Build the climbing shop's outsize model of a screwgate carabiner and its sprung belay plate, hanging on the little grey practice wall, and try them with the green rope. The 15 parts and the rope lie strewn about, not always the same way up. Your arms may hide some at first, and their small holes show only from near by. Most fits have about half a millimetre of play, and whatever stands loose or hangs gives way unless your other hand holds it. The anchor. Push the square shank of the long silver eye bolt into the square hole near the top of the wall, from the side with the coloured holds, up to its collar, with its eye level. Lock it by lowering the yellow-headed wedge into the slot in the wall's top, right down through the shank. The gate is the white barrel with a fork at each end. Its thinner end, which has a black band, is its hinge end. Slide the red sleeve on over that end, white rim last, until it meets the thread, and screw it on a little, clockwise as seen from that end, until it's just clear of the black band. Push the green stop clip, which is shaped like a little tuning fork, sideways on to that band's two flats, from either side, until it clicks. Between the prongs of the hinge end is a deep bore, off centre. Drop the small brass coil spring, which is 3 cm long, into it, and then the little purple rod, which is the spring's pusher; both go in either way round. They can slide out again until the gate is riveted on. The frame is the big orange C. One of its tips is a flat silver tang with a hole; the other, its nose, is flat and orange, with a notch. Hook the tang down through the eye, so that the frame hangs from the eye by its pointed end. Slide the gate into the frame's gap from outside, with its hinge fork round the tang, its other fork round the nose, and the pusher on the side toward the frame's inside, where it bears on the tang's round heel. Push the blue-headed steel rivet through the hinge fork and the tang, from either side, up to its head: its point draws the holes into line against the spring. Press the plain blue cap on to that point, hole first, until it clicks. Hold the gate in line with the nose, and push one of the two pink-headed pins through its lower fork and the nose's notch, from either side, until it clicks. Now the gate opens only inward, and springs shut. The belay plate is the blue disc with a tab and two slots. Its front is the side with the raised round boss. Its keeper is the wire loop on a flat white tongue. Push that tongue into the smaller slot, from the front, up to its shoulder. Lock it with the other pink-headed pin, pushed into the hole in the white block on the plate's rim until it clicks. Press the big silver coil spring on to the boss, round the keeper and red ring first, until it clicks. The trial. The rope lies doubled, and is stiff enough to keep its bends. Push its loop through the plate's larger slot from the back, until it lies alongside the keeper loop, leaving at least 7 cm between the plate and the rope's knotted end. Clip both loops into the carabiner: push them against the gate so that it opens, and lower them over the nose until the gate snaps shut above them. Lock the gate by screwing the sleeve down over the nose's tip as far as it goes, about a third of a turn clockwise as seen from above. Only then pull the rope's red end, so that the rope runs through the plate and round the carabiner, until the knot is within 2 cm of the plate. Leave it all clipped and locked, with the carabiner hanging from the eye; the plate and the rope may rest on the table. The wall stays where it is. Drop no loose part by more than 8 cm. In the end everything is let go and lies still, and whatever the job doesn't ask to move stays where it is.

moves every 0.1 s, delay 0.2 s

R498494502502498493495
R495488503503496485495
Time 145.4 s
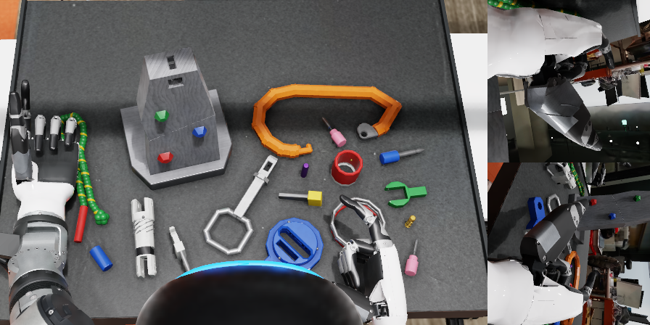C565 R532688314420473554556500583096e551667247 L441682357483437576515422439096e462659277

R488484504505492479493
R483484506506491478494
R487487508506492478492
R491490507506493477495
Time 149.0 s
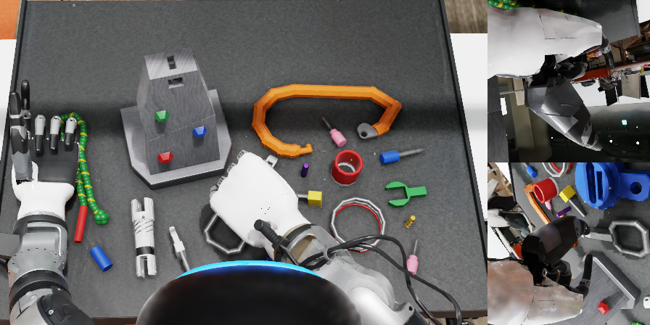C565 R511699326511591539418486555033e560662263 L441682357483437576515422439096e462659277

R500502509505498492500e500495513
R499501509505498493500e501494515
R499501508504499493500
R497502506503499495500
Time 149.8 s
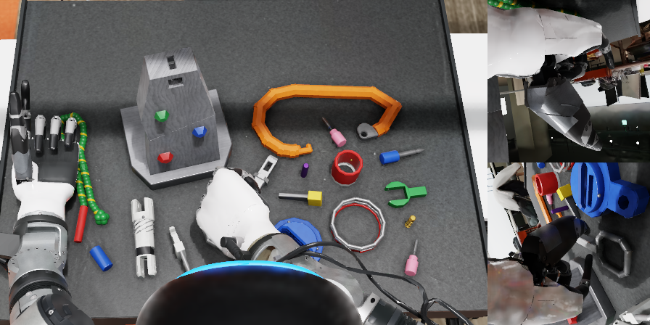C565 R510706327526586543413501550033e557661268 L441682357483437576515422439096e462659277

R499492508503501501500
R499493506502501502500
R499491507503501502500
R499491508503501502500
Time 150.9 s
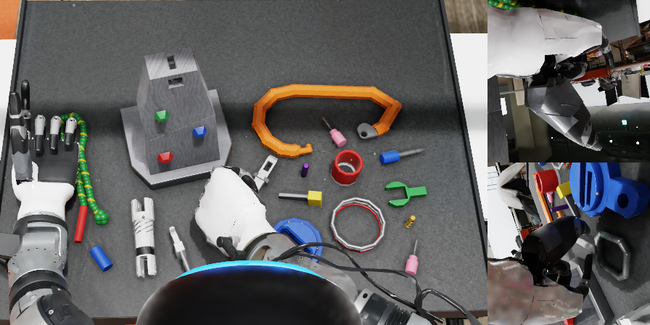C565 R510707329527585544414502550033e557660271 L441682357483437576515422439096e462659277

R502493516505502502500e502492513
R501496513503501502500
R500500511
R500496512503501502500
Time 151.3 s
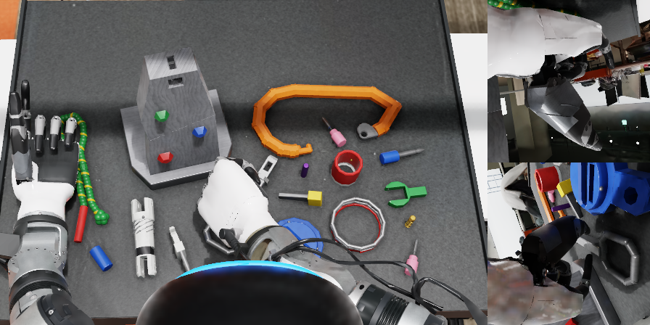C565 R510708331527585546414500551033e557659273 L441682357483437576515422439096e462659277

R499493511503501502500
R498490510503501502500
R498490510503501502500
R498490509503501501500
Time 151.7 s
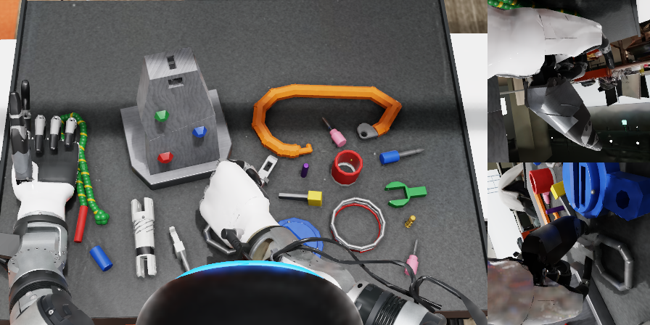C565 R511710332527585545414500551033e556658273 L441682357483437576515422439096e462659277

R498490509503501501500
R499490509503501501500
R499490509503501502500
R499490509503501502500
R498490510504500502500
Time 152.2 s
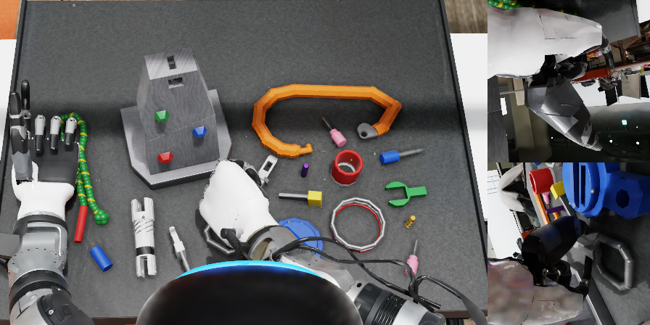C565 R511710332527585545414500551033e556658274 L441682357483437576515422439096e462659277

R498489511504500502500
R499490511504500501500
R499490511503501501500
R499490510503501501500
R499490510503501502500
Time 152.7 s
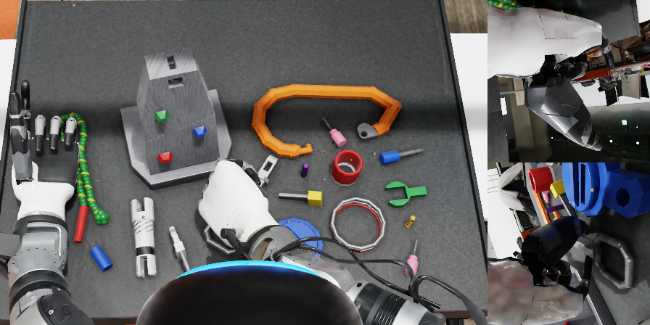C565 R511710332527585546414500551033e556658274 L441682357483437576515422439096e462659277

R499490509503501502500
R499490509503501502500
R499490509503501501500
R499490509503501501500
R499490509503501501500
R499489509504501502500
R499489509503501502483
R499490508503501502483
R499491508503501501495
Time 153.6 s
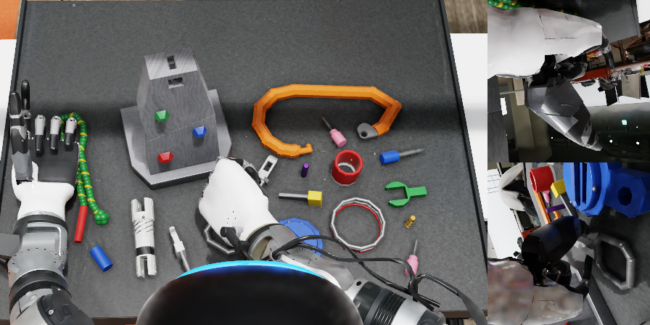C565 R510710333527585546414500551022e556658274 L441682357483437576515422439096e462659277

R499491508503500501500
R499492507503500501500
R499492507503500502500
R499492507
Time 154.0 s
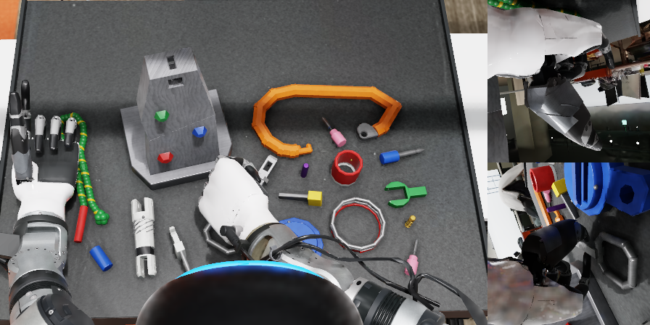C565 R511709333527585546414500551014e556658274 L441682357483437576515422439096e462659277

R499492507502501501487
R499492507502501501487
R500492507502501501492
R499492507503501501492
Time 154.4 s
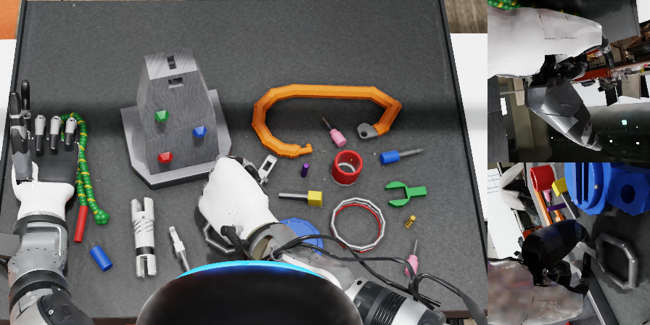C565 R511709333527585546414500551013e556658274 L441682357483437576515422439096e462659277

R499492507503501501492
R499492507
R500492507
R499492507
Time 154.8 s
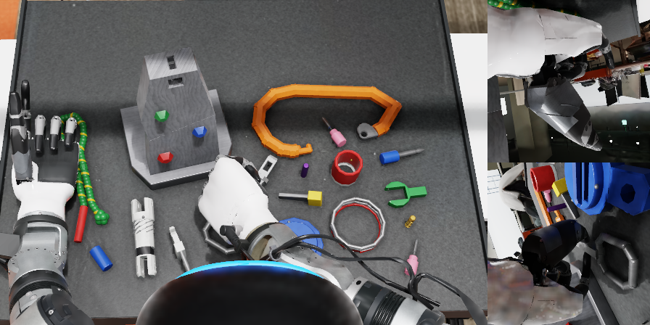C565 R510709333527585546414500551013e556658274 L441682357483437576515422439096e462659277

R499493506
R499493506
R499493506
R499493506
R499493506
R499494505
R499495504
R499497502
R499498501
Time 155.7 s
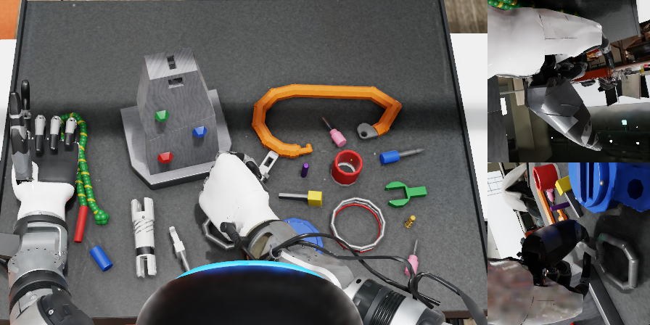C565 R511708334527584547415498552013e556658274 L441682357483437576515422439096e462659277

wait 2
R500488501
R500477501
R499470500
R498469498
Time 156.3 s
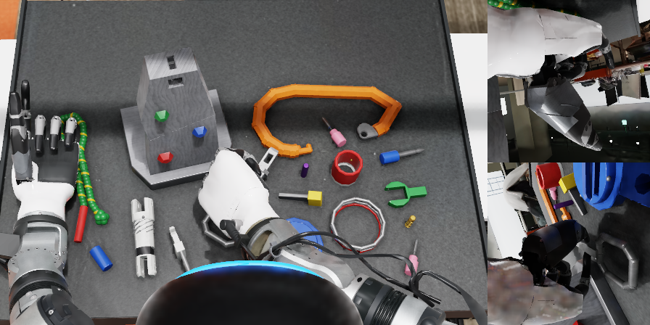C565 R511704335527583549415497552013e557657275 L441682357483437576515422439096e462659277

R499481497
R500492498
R500500498
R502501499
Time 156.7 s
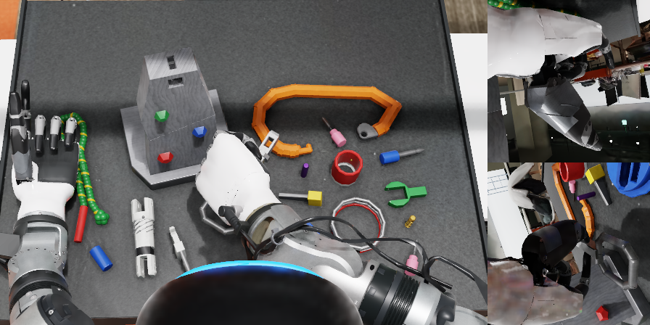C565 R510696335526583549414497551013e559655277 L441682357483437576515422439096e462659277

R502501499
hold
hold
R501501499
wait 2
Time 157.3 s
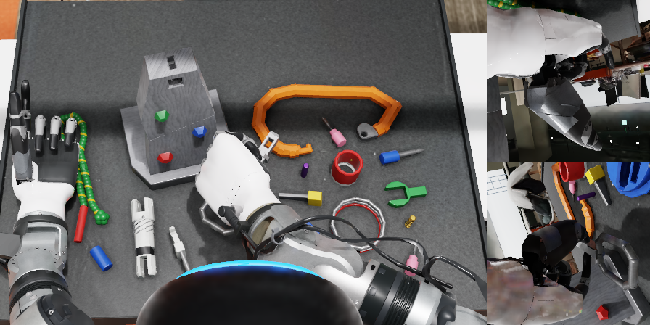C565 R510696335526583548414497552013e559655277 L441682357483437576515422439096e462659277

R502490489499497501493 L505494495501501506493
R503480478499494501493 L509488490502503513493
R502479477499494501493 L509481491503503514500
R492476477499489501493 L508475494505503517494
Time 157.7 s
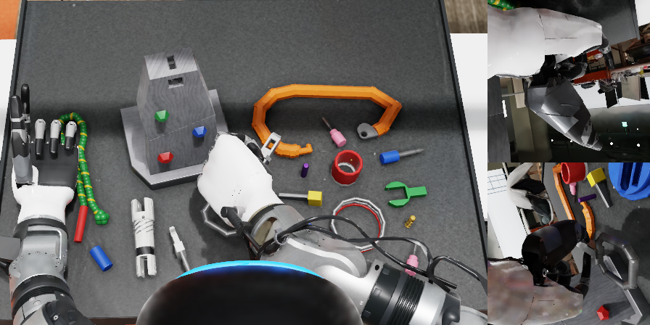C565 R512693332526583549413498550013e562654276 L443683354486438577518422440091e464661274

R488472479499485501493 L513477493504504518494
R491478483499487500493 L511483495503504514500
R488476484498486501493 L512482494504504515493
R487472485498484501493 L514483493504504518493
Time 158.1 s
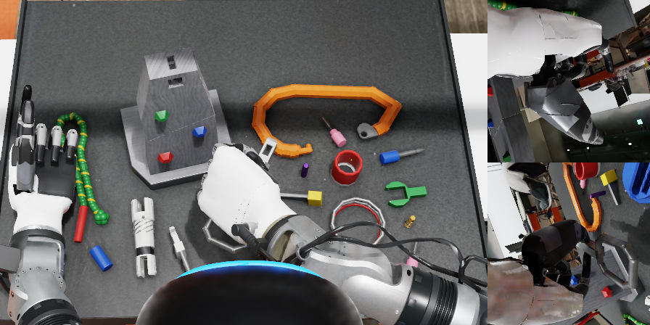C565 R509684325518584552407497537013e567650277 L445677352501434575530429437085e468665267

R491479489499488500493 L511487493503503514500
R489478489498486501493 L512484494503504515494
R488474490498484501493 L513484493504504517493
R486465492498481501493 L516482491504505521490
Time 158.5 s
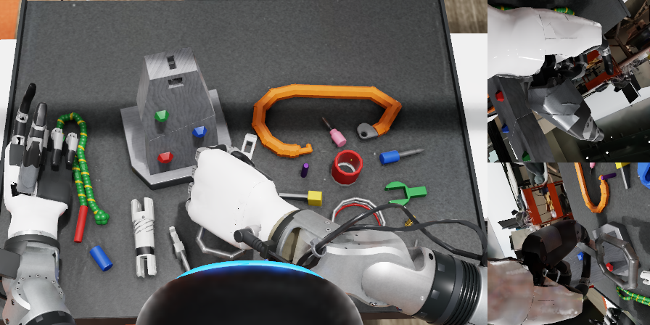C565 R506676322509584553402497521013e570643280 L448673349515433573538436434076e469667263

R485466491497480501493 L518482491505505522494
R486467495496480501493 L518481491505505523491
R488468500496481500493 L518482491505505523493
R487467505496482501493 L517482492505505523491
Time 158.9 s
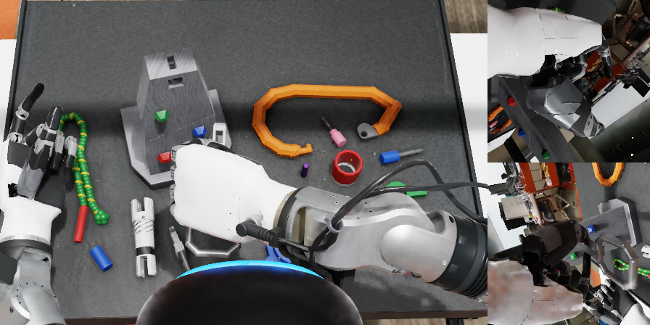C565 R500662319495584555400497496013e570634285 L453669346535438570549449429063e469668260

R488466509496482501493 L516482492505505523494
R494479509496489501493 L516483492505504523491
R499491505496496501493 L516484492505504522493
R501499502496501502493 L516485493505504522493
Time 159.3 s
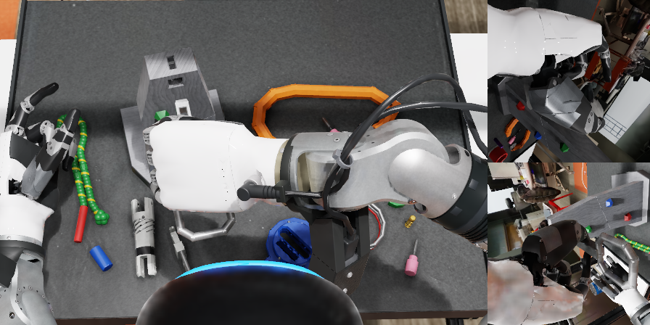C565 R495651321484584552404498473013e567625290 L459664344555447565555465424050e468669256

R500498502497502502493 L515486494504504522500
R500497503498502502493 L515487494504504523500
R501497503498502502493 L515487494504504523500
R501498504 L515489495505505522500
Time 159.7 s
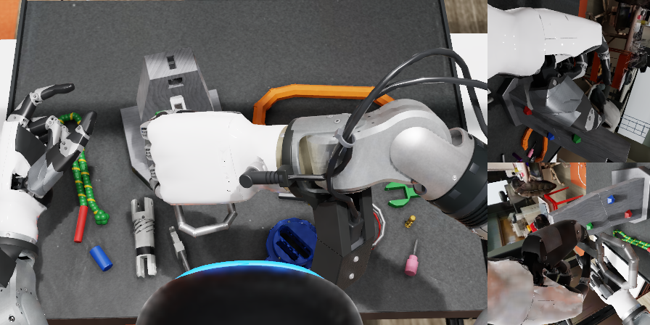C565 R495652320484585550404498472013e567623291 L464660342570461559558483420043e465669254

R501498504 L515489495505504521500
R501498504 L509493496503503514500
R501497504 L508493497503502513500
R501498504 L507494498503502513500
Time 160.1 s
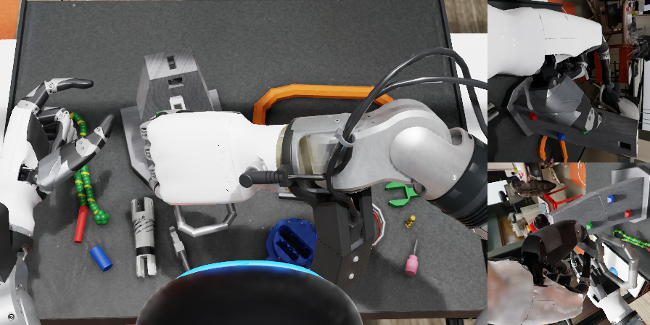C565 R495652320484585550404498472013e566623291 L469657340581477553555499416043e462668253

R501498504 L508494498503502514500
R501498504 L504495498502501509500
R501497504 L504496499502501509500
R501497504 L504497499502501510500
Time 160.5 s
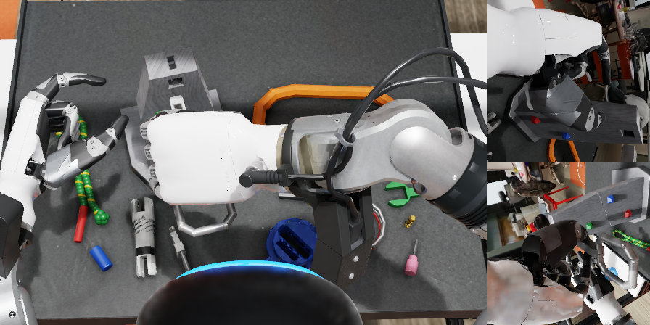C565 R495652320484585550404498472013e566623291 L472656340586488550551509414043e460668253

R501498502 L505497500502501512500
R500498502 L504496500502501510500
R500497502 L502496500502500506500
R501498502 L499497500502499503500
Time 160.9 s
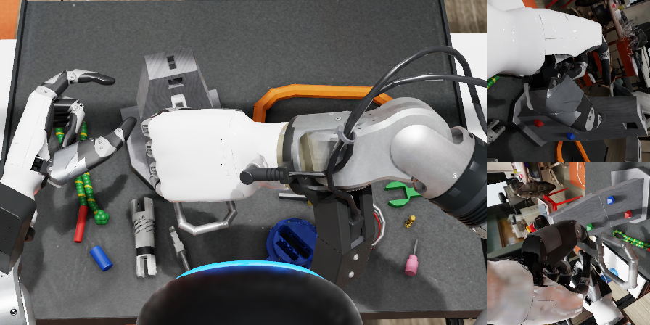C565 R496652321484585550404497473013e566623291 L475656340588498547547515413043e459667253

R500498502 L498497500
R500498502 L497496500
R500498502 L497496500
R501498502 L497496500
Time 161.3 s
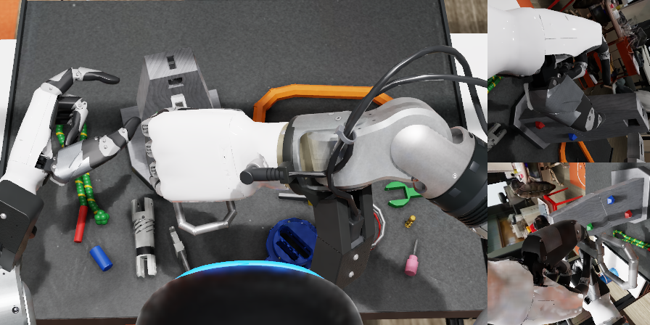C565 R496652321484585549404497473013e566623291 L475656340588500547547517413043e458667253

R501498502 L497496500
R500498501 L497496500
R500498501 L497497500
R501498501 L498498500
R501499501
R501498502
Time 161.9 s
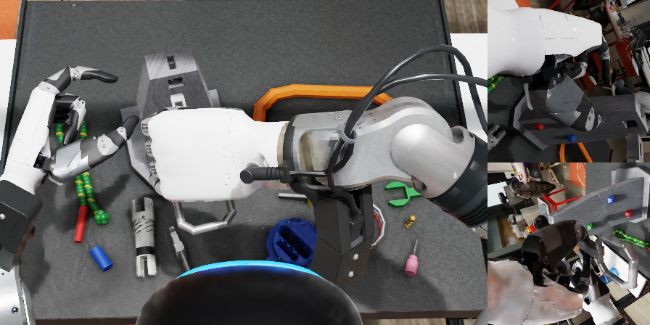C565 R495651321483585549404497473013e566623291 L475655340588499548547518414043e458667253

R501499502
R501500505
R500501508498500500493
R501501511
R501502511
R501502510499500499493
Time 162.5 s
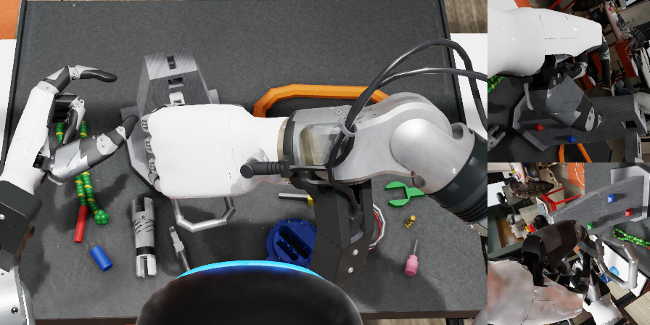C565 R495651322482586548404496472013e566623291 L475655340588499548548518414043e458667253

R500501510
R500500509
R501500506
R501500503
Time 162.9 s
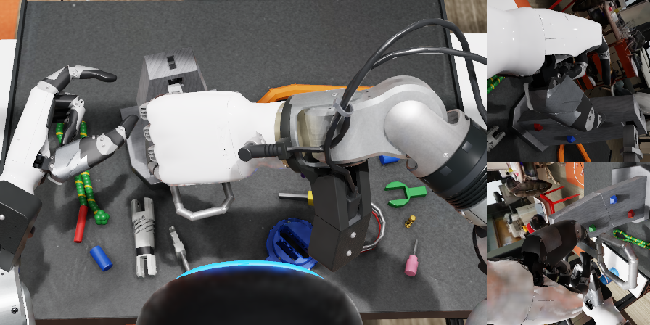C565 R495652325483587547404496472013e564623292 L475655340588499548548518414042e458667253

R501499502
R501499502
R501499502
R501499502
R501499502
R501499502
R501500502
R501500502
hold
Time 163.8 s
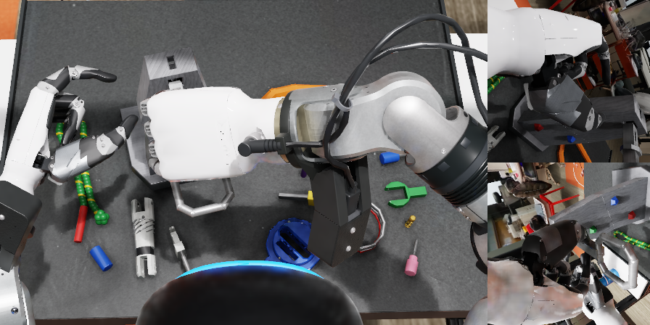C565 R495652326483587547404496472013e564622293 L475655340588499548548518414042e458667253

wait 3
R500500501
R499501500
hold
hold
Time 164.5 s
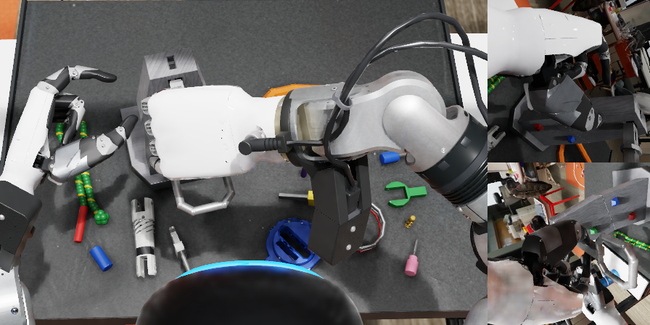C565 R495652326483587547404496472013e564622293 L475655340588499548548518414042e458667253

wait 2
R499500500
R500500501
R500500501
R499500502
hold
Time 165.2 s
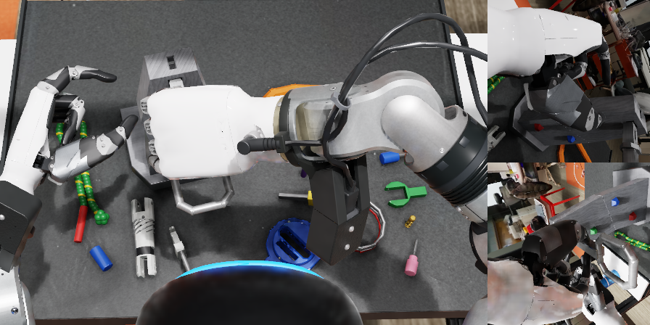C565 R495652326483587547404496473013e563622293 L475655340588499548548518414042e458667253

R499500502
hold
R500499502
hold
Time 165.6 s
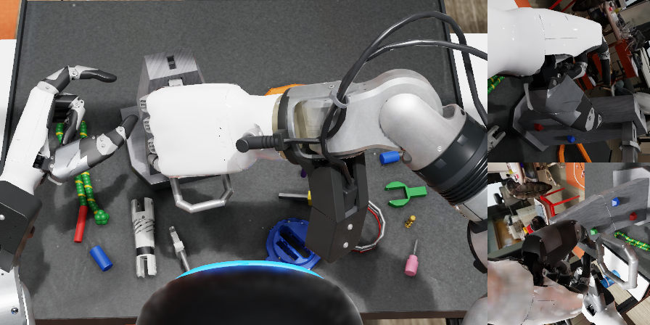C565 R495652327483587547404496473013e563622293 L475655340588499548548518414042e458667253

R500500502
R499500502
R499500502
R499500503
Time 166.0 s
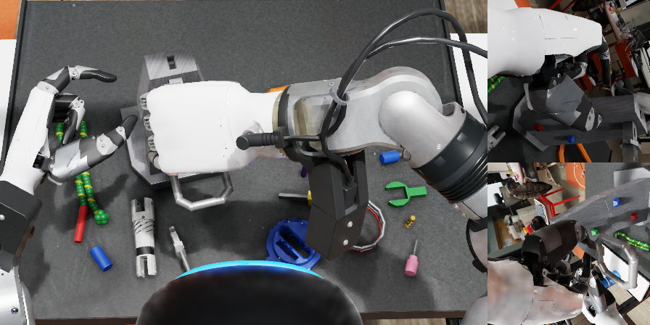C565 R495652327483587547404496473013e563622293 L475655340588499548548518414042e458667253

R499500504
R499500505
R499500506
R498500506
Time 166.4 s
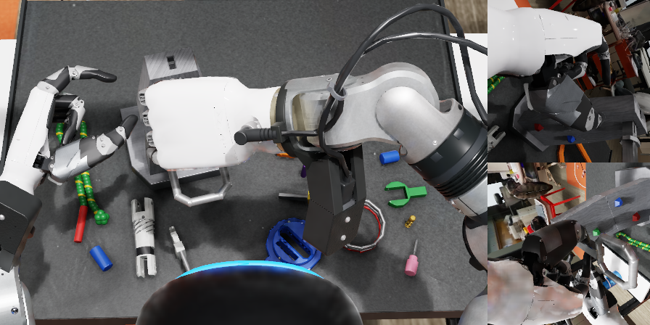C565 R494652329483587547404496473013e562622294 L475655340588499548548518414042e458667253

R498500506
R498500506
R499500506
R499500506
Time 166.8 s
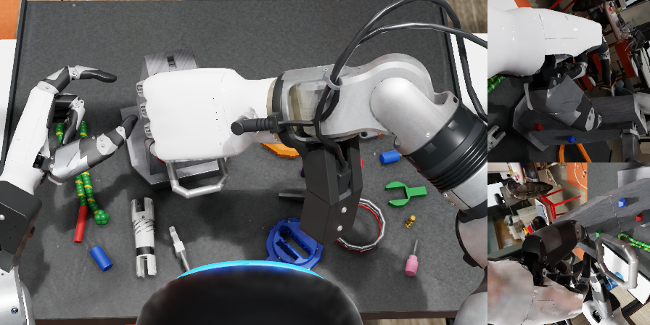C565 R494652331483587547404496473013e560621294 L475655340588499548548518414042e458667253

R499500506
R499500506
R499500505
R499500503
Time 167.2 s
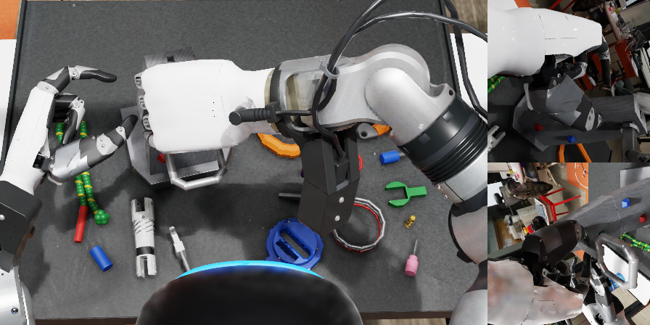C565 R493652333483587547404496472013e559621295 L475655340588499548548518414042e458667253

R499501502
hold
hold
R499501501500500500531
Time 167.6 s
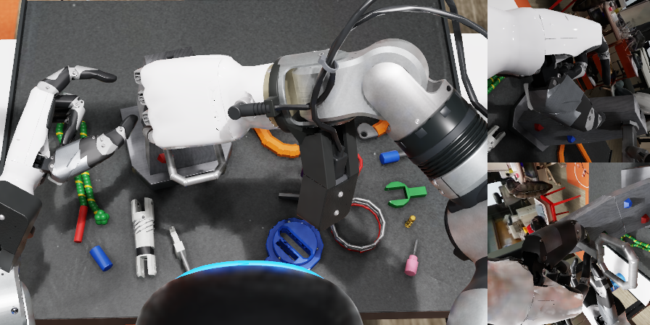C565 R493652334483587547404496472013e558620295 L475655340588499548548518414042e458667253

R499501501500500500531
R499500500500500500519
R500500500499500500505
hold
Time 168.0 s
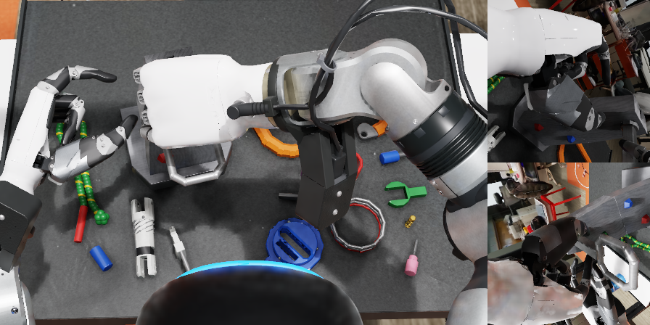C565 R493652334483587547404496472032e558620295 L475655340588499548548518414042e458667253

hold
hold
R500499498
hold
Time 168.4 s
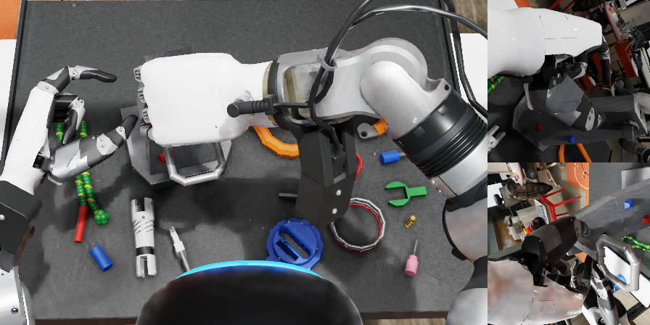C565 R493653334484587547404496473032e558620295 L475655340588499548548518414042e458667253

hold
hold
hold
hold
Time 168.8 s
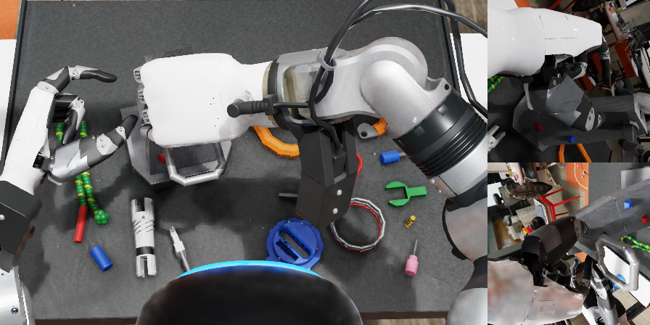C565 R493652334483587546404496473032e558620295 L475655340588499548548518414042e458667253

hold
hold
R502491496
R503482491
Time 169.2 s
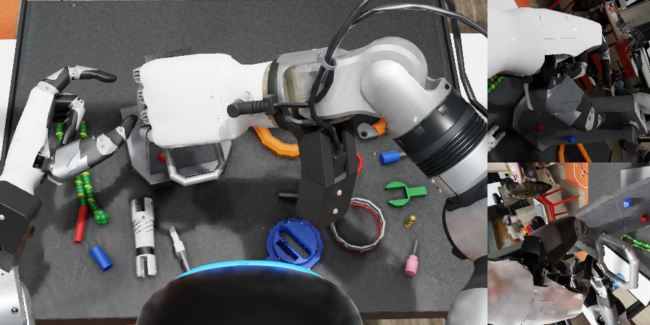C565 R493652334483587546404496473032e558620295 L475655340588499548548518414042e458667253

R506477487500501501500
R506476485499501502500
R515486490497508504500
R521495495495514506500
